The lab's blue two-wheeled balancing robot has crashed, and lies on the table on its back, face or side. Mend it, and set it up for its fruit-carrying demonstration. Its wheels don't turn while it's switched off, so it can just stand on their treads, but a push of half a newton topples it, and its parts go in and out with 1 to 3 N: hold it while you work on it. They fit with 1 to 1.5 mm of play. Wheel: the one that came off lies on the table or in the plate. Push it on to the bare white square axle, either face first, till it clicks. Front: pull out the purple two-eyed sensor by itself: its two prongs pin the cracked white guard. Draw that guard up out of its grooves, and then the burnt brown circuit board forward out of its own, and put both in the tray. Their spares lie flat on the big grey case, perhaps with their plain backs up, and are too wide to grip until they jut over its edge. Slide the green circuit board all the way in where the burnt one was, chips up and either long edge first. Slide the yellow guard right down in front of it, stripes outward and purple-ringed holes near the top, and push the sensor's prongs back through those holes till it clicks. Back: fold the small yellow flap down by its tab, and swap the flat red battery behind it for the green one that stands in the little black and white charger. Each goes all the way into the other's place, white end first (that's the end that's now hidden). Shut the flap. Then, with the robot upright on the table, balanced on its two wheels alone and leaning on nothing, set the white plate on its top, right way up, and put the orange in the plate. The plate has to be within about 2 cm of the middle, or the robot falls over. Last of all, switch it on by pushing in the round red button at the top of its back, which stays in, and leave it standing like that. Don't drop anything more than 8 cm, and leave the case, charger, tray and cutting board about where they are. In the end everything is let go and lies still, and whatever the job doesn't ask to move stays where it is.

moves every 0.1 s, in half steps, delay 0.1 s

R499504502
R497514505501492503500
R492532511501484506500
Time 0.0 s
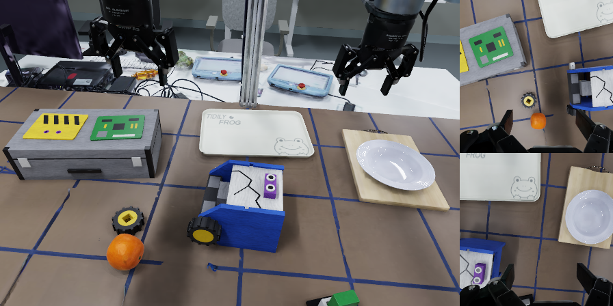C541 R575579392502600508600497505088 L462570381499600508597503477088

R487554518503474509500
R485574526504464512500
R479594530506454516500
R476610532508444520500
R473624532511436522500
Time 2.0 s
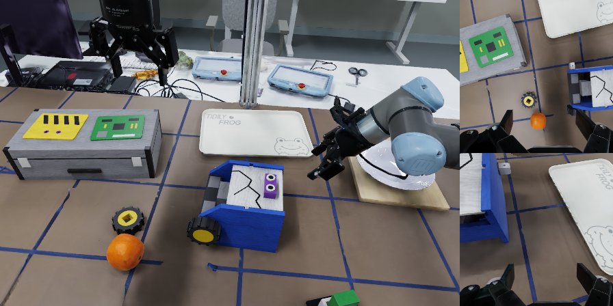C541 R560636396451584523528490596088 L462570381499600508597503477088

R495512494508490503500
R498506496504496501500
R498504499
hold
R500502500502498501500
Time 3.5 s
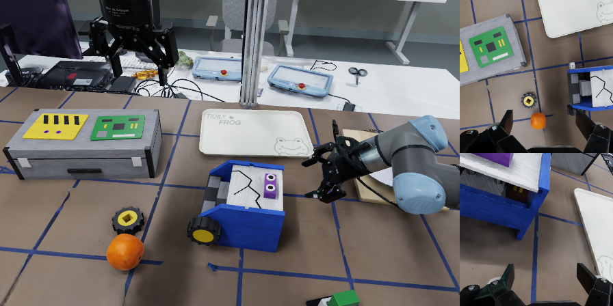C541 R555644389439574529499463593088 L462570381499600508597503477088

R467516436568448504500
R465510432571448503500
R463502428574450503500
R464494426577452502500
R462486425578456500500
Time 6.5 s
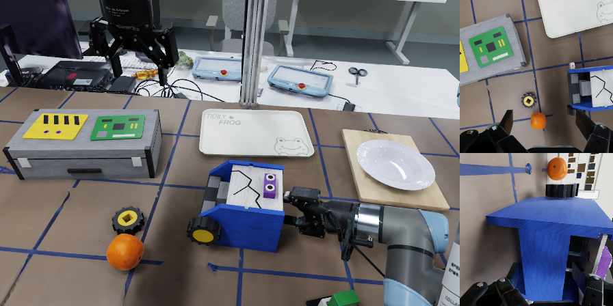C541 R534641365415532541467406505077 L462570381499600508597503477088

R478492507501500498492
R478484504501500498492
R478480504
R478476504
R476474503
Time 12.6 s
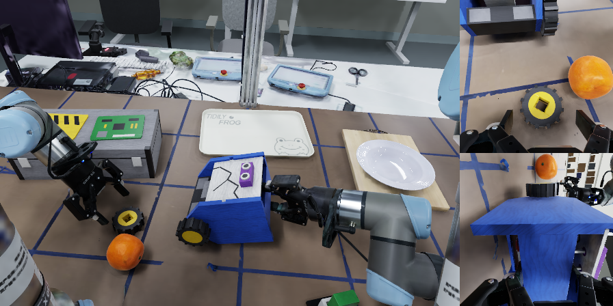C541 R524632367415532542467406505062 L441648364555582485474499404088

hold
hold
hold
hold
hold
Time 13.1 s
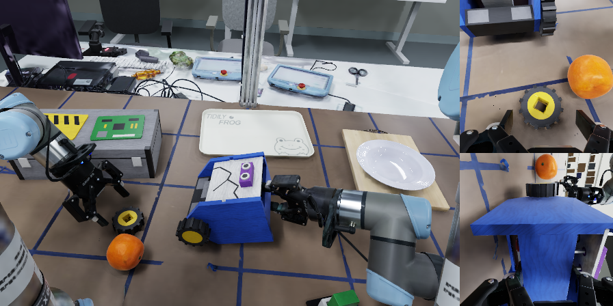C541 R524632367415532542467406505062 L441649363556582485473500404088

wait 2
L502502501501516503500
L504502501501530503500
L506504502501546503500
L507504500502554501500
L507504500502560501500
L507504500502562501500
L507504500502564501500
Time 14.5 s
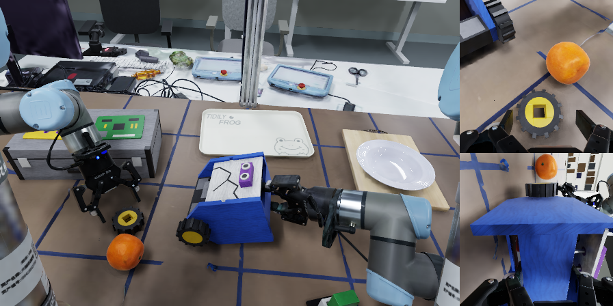C541 R524632367415532542467406505062 L443650363539582459427500432088

L509504501500564500500
L509504501500564500500
L507508500502560501500
L507512500502554501500
L504512501502540501500
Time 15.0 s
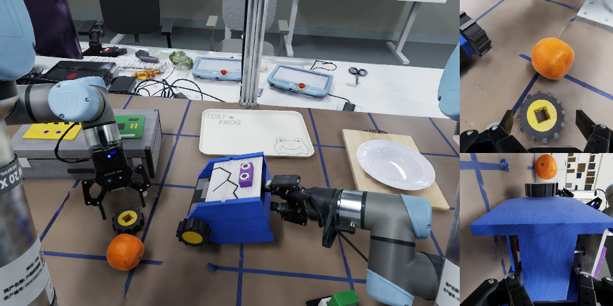C541 R524632367415532542467406505062 L444651362523582448409500459088

L503514499502528501500
L503514499500516500500
L500514500500508500500
L500514500
L500512500
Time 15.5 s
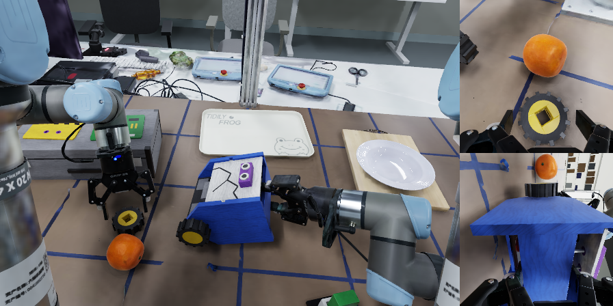C541 R524632367415532542467406505062 L445653362516583446404500473088

L500512500
L501510498
L501510498
L501510498
L501508498
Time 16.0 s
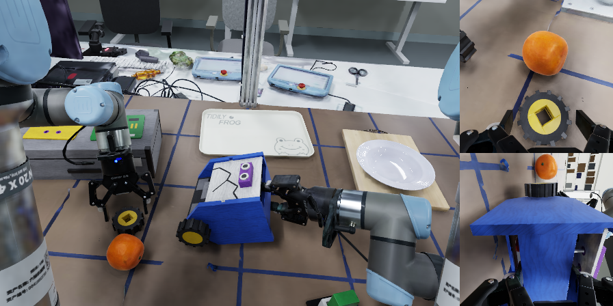C541 R524632367415532542467406505062 L445655362516583446404500473088

L501508498
L501508498
L501508498
L501508498
L501508498
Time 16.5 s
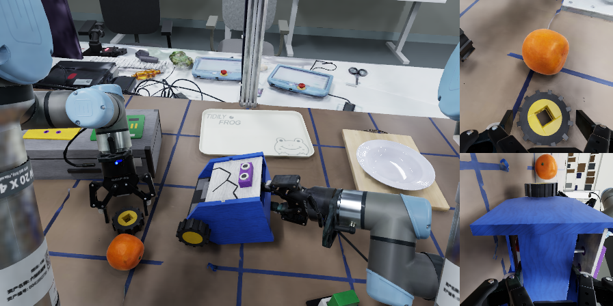C541 R524632367415532542467406505062 L445656362516583446404500473088

L501508498
L501510498
L501508498
L501506498
L500504500
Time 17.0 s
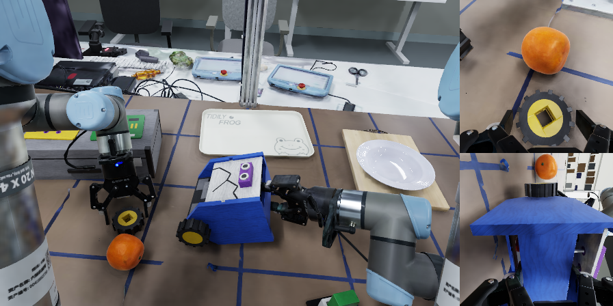C541 R524632367415532542467406505062 L445657361516583446404500473088

hold
hold
hold
hold
L500500500500502500460
L500500500500502500460
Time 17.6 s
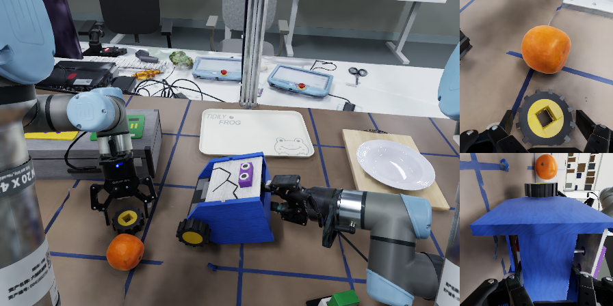C541 R524632367415532542467406505062 L445658361515583446404500473088

L500500500500500500460
hold
L500500500500500500460
L500500500500500500460
L500500500500500500460
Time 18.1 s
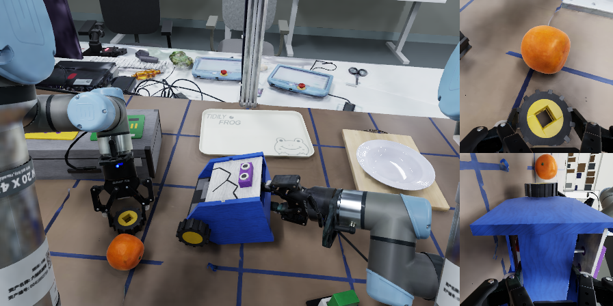C541 R524632367415532542467406505062 L445658361515583446404500474075

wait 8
L499464502
L499396502
L499360502
L499374502
L500410500
L500446500
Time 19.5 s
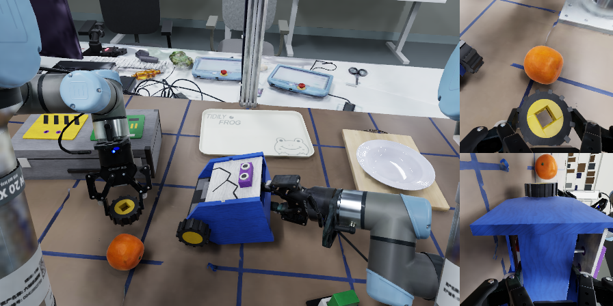C541 R524632367415532542467406505062 L445645361515582445404500474075

L500472500
L500486500
L500492500
L500496500
hold
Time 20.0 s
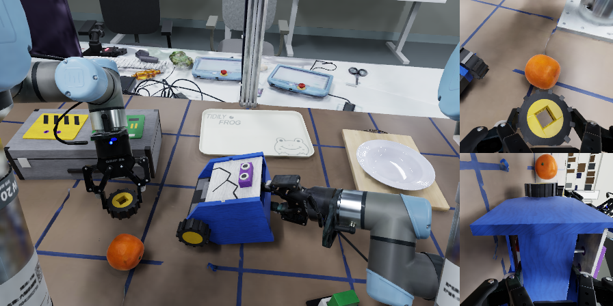C541 R524632367415532542467406505062 L445640361515583446404500474075

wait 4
L501498503499498502490
L505488511497492505490
L511472522493484507490
L521454536488476514490
L531432551483466517490
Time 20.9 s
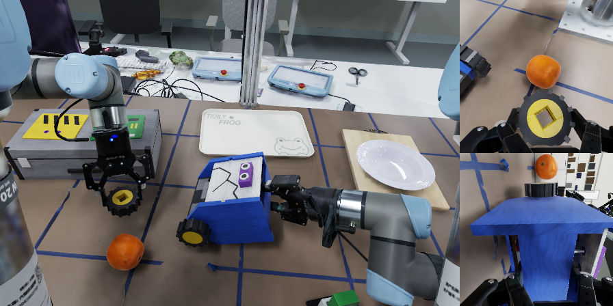C541 R524632367415532542467406505062 L445639362515582445404498471075

L541412560477456523490
L548394568472448529490
L554378569469442534490
L561366567464438538490
L566356563461436541490
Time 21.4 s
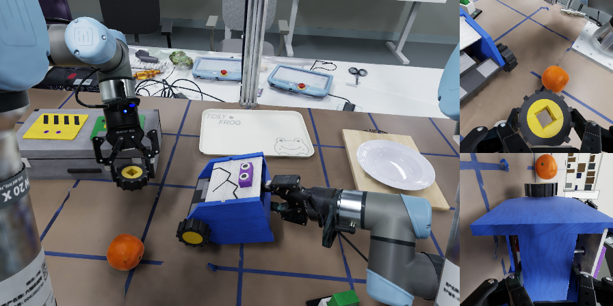C541 R524632367415532542467406505062 L452623373519577439417480449075

L570350556460436543490
L571350549461438546490
L570352539461442546490
L565360528464446545490
L561372521466452542490
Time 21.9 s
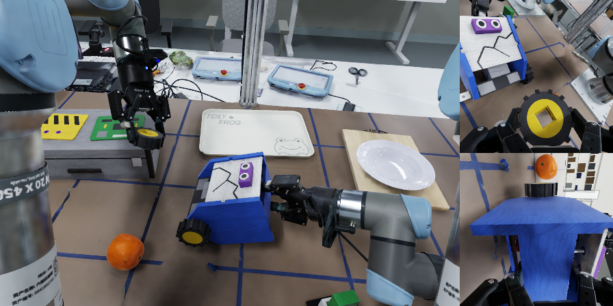C541 R524632367415532542467406505062 L461603380522570432441454433075

L552388512469458537490
L543408508474466531490
L534434504481474523490
L520458502487484515490
L513476502492490509490
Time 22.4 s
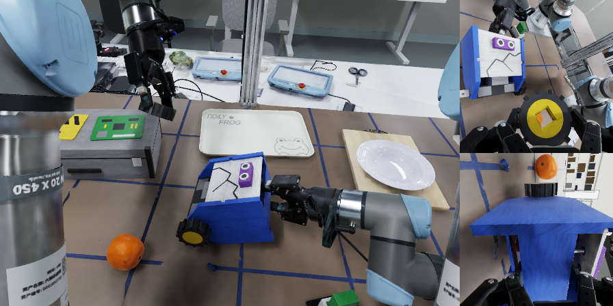C541 R524632367415532542467406505062 L469587382525564427466435432075

L507488500495496504490
L504496501
hold
hold
hold
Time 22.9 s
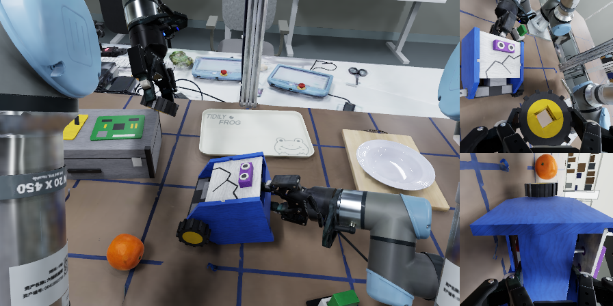C541 R524632367415532542467406505062 L470584382525563426469433433075

L503504502499498502490
L508514510495494507490
L514528522491488513490
L522548535485480521490
L530568548477472530490
L539588556471466538490
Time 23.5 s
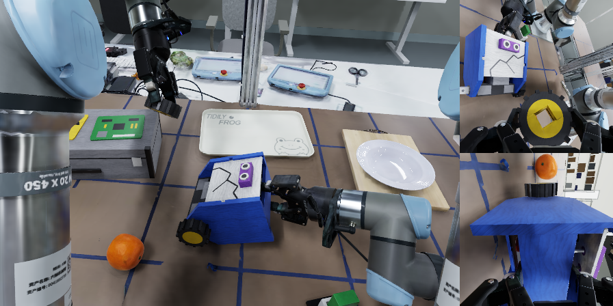C541 R524632367415532542467406505062 L472588384525561425476429434075

L548608565465462546490
L554626567461458553490
L561642567459456559490
L563654563457454562490
L565662557455456564490
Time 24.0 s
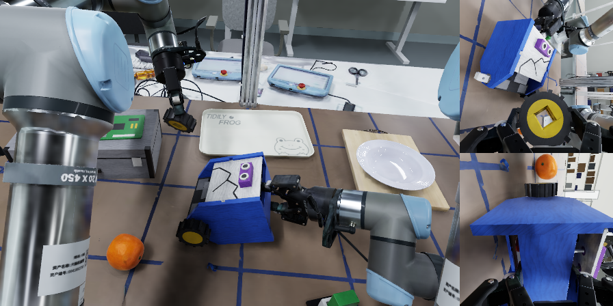C541 R524632367415532542467406505062 L479604394527553420507416447075

L566666548454456566490
L565666540455460564490
L562660531458464564490
L556648522462468559490
L547632513466472552490
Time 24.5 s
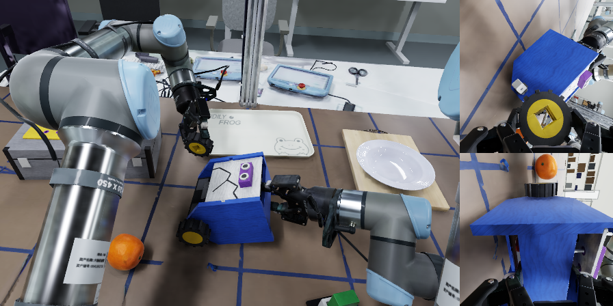C541 R524632367415532542467406505062 L489628401529543415545415473075

L538608509473478542490
L527580504479484530490
L518552503486490520490
L509530501492494511490
L504514501497498505490
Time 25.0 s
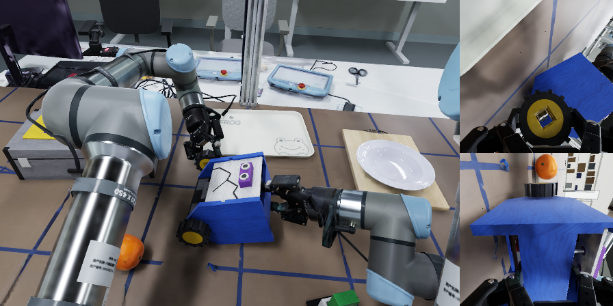C541 R524632367415532542467406505062 L494643403530538412564424490075

L502506501
hold
hold
hold
hold
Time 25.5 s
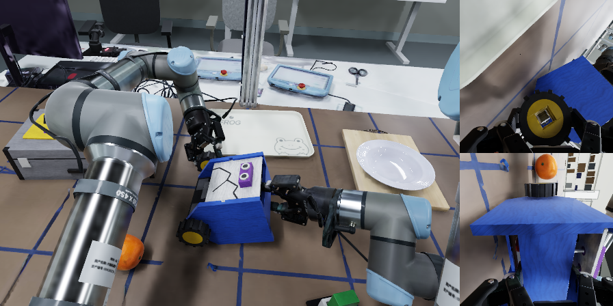C541 R524632367415532542467406505062 L495645403530537412565425491075

L502504494501502498490
L505506489502506497490
L504506481502506497490
L503502475502504497490
L502498480
L499496480
L498496479
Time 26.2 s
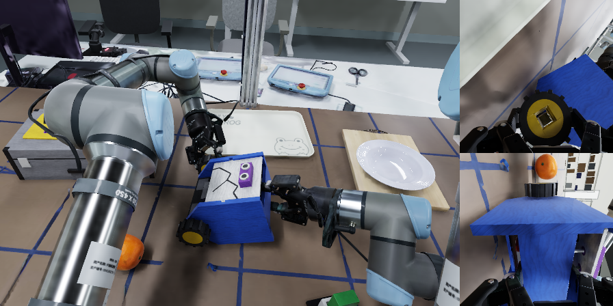C541 R524632367415532542467406505062 L495646400529537412564424489075

L498496479
L497496483
L497496483
L499496484
L497496486
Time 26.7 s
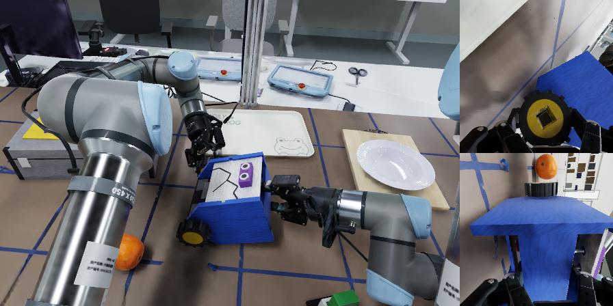C541 R524632367415532542467406505062 L495646397529537412564424489075

L497498486
L497498486
L497498486
L498498489
L498498489
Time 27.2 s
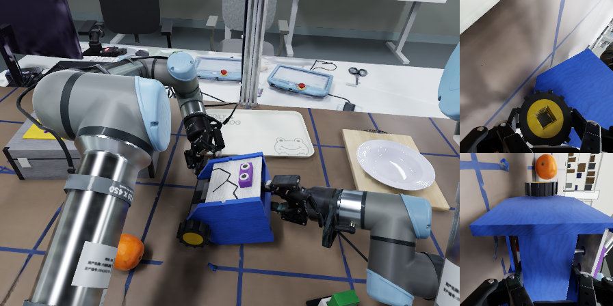C541 R524632367415532542467406504062 L495646395529537412564424489075

L497498491
L497498491
L497498491
L497498491
L497498491
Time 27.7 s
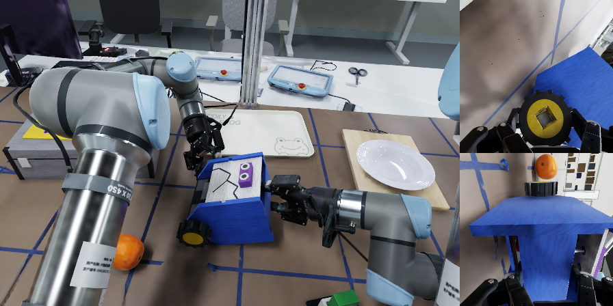C541 R524632367415532542467406505062 L494646394529537412564424489075

L498498492
L498498492
L498498492
L498498492
L498498492
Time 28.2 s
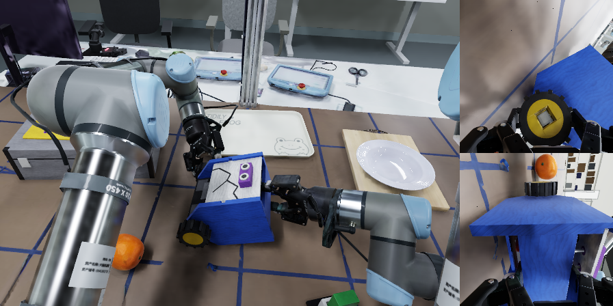C541 R524632367415532542467406505062 L494646393529537412564424489075

L497498493
L498498496
hold
hold
hold
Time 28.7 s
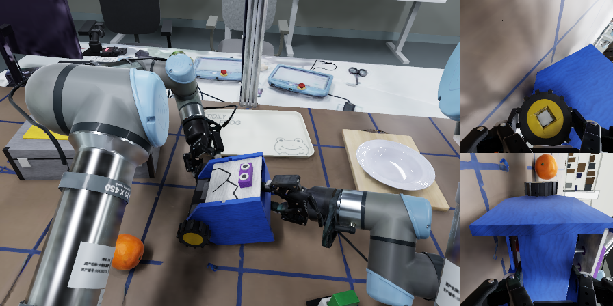C541 R524632367415532542467406505062 L494646392529537412564424489075

hold
L498498499500500500514
L498498499500500500513
L498498499500500500513
L498498499500500500513
L498498499502500501509
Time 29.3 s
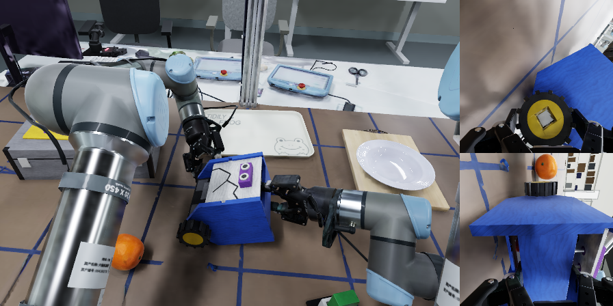C541 R524632367415532542467406505062 L494646392529537412564424489083

hold
hold
hold
hold
hold
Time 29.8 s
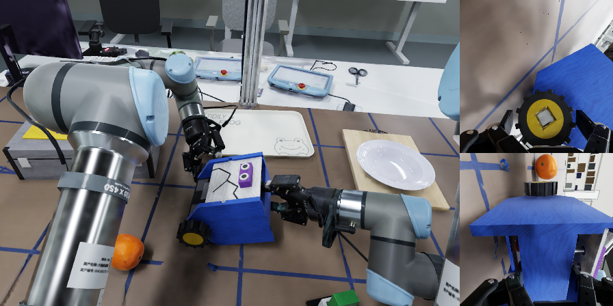C541 R524632367415532542467406505062 L494646392529538412564424488088

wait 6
L499498516
L494490547
L490484571
L487482574
L489486558
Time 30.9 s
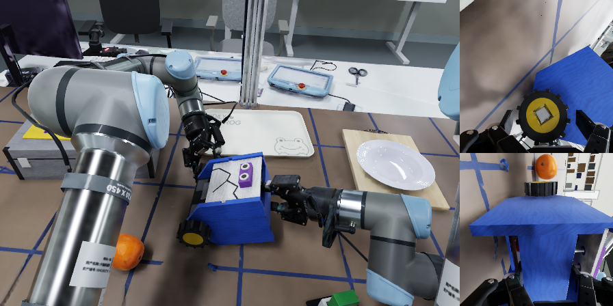C541 R524632367415532542467406505062 L494644396529538412564424488088

L492492536
L496498519
L498500510
L499502504
hold
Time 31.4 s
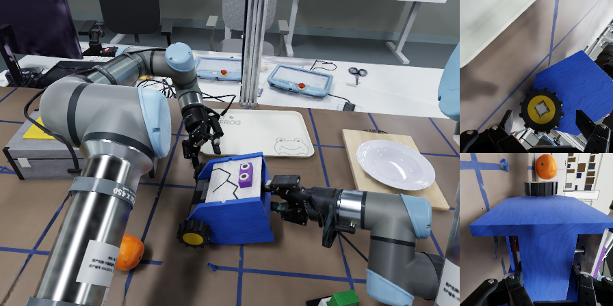C541 R524632367415532542467406505062 L493642402529538412564424488088

hold
L493498503502500501500
L480484508509500504500
L460464519521498512500
L433436529534496521500
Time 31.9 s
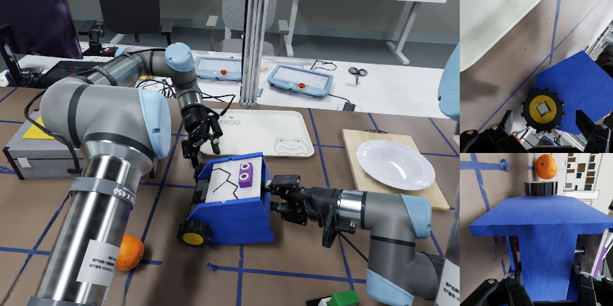C541 R524632367415532542467406505062 L492642403529539413565425487088

L408408538547490530500
L383384543560484539500
L361364542570478546500
L344348535578470552500
L334338526586464555500
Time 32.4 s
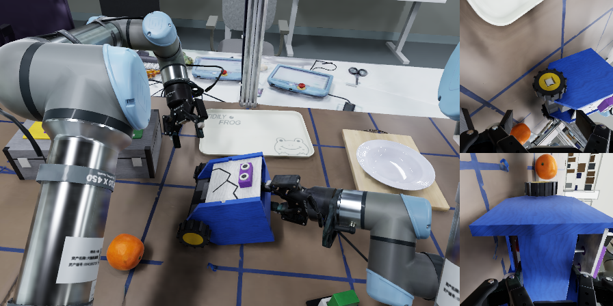C541 R524632367415532542467406505062 L477629409525564427577441474088

L328332512588456556500
L329330498589452554500
L335336485586448552500
L349348473580448546500
L367366466572450540500
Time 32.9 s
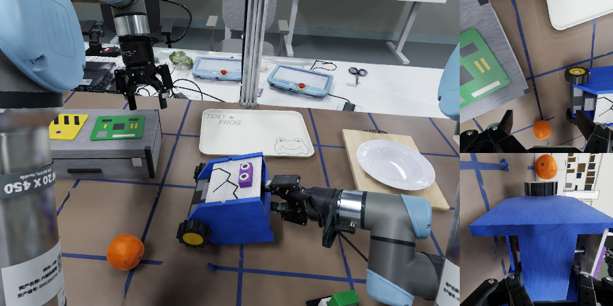C541 R524632367415532542467406505062 L452605411513594467594478475088

L391388464559458531500
L422418468546468522500
L450446477530478513500
L471468485517488507500
L485484490509492504500
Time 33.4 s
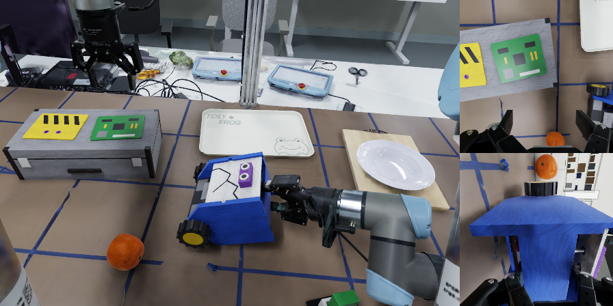C541 R524632367415532542467406505062 L437590407501600497600498491088

L495492494503496502500
L499496494
L501498496
L501498496
hold
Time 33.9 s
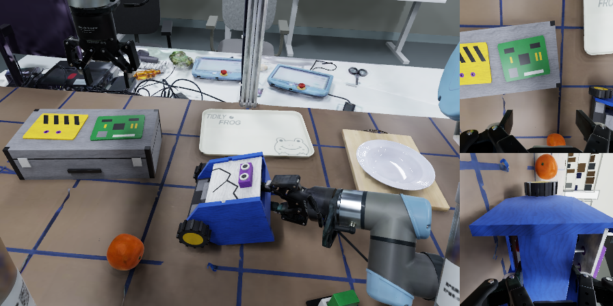C541 R524632367415532542467406505062 L435588406500600499600500494088

hold
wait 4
R490494500498500492490
R482488502498500482490
R479486502496500481490
R472484502497500473490
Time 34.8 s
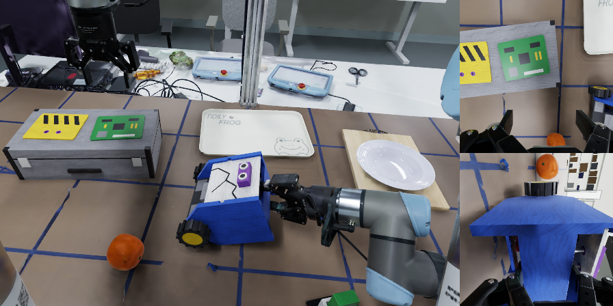C541 R523632367416535541464407505062 L436588406500600500600500494088

R469480503496500471490
R473484501497500473490
R470482501498500472490
R467482502497500469490
R472486502498500472490
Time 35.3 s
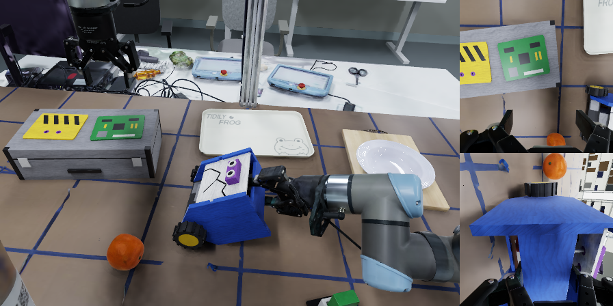C541 R519629367422547541452413507062 L436588406500600499600500493088

R469484503499500470490
R466482503497500469490
R472484502498500474490
R471480504497500473490
R469476503497500473490
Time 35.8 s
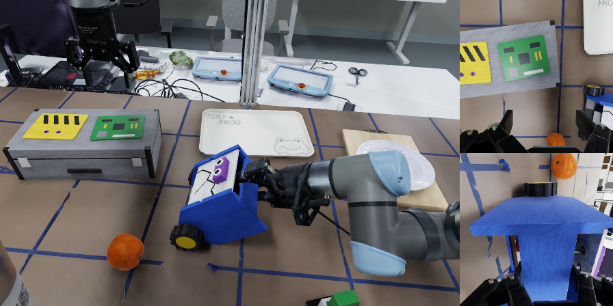C541 R514627368430559540439421508062 L436588406500600499600500493088

R472478502499500477490
R469476503498498474490
R467476502498498474490
R472480502499498477490
R470480501497500476490
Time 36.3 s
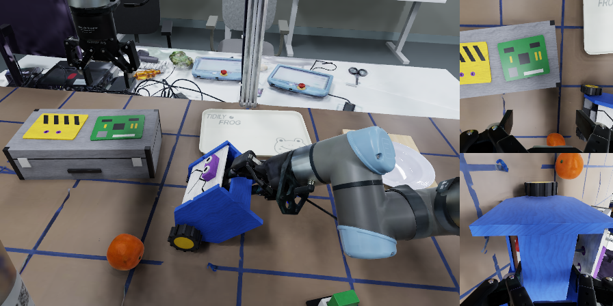C541 R510624368438568539429430509062 L436588406500600499600500493088

R467480502498500474490
R472482502498500479490
R469482503497500476490
R467482502497500476490
R470484501498500479490
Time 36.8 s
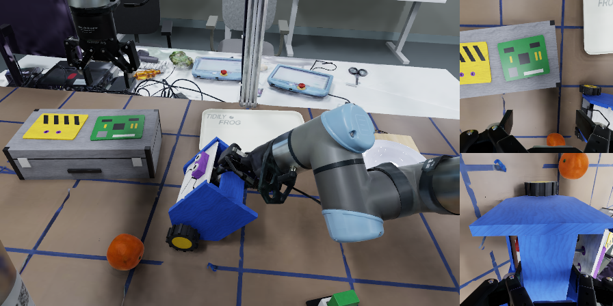C541 R505621369447575538421439509062 L436588406500600499600500493088

R468484500497500476490
R468484500497500476490
R470486501498500479490
R470480498497500476490
R471474497497500476490
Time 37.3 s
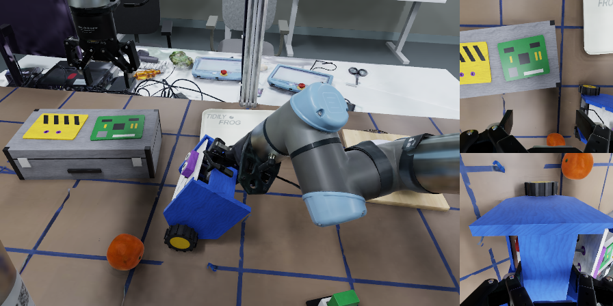C541 R500619369456582537414449510062 L436588406500600499600500494088

R477478498498500482490
R485470494499500484490
R494464491501500488490
R498466492500500493490
R501460488500500493490
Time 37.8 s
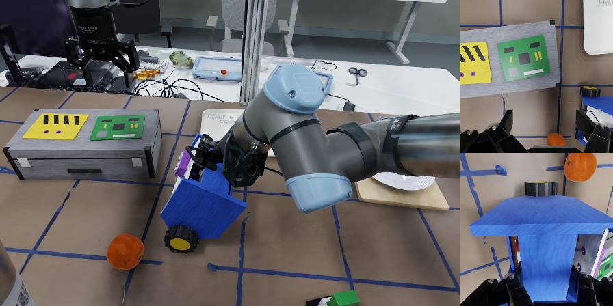C541 R498616368465586536410458511062 L436588406500600499600500494088

R502456487500498493490
R504462488
R501470491
R501478496
R498484499
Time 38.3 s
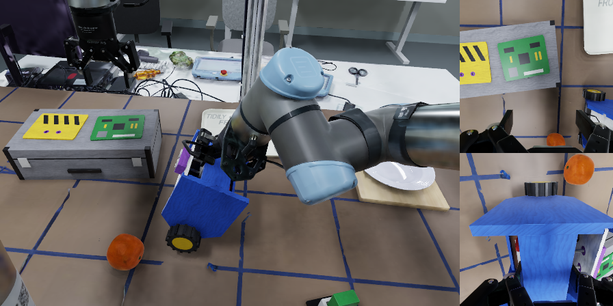C541 R498611366468588535408462511062 L436588406500600499600500494088

R499488502
R499490502
R499492502
R499496502
hold
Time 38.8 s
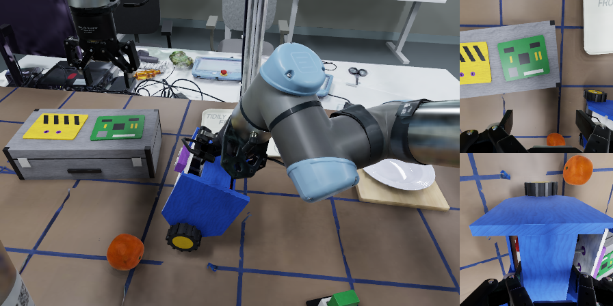C541 R498610366468588536408462511062 L436588406500600499600500494088

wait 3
R495502504502496494490
R481502514503480475490
R465502522505460455490
R450500526505440433490
R443496526505430426490
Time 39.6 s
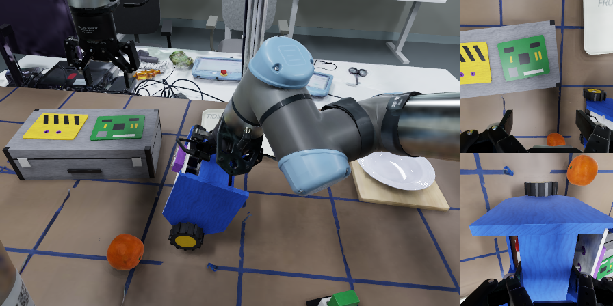C541 R496609368472590535405469503062 L436588406500600499600500494088

R449494521504436435490
R464496514501454452490
R478498507502472470490
R491502503500484483490
R497502501500492490490
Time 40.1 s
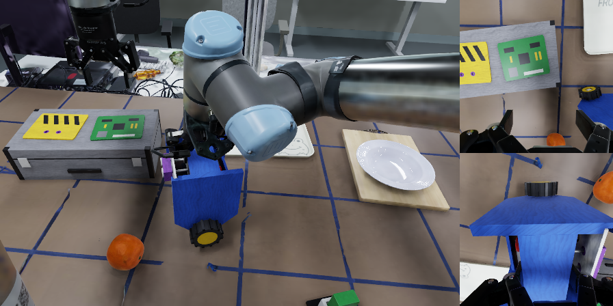C541 R489608371490594532403498475062 L436588406500600499600500494088

hold
R501504498
R501504498
R501504498
hold
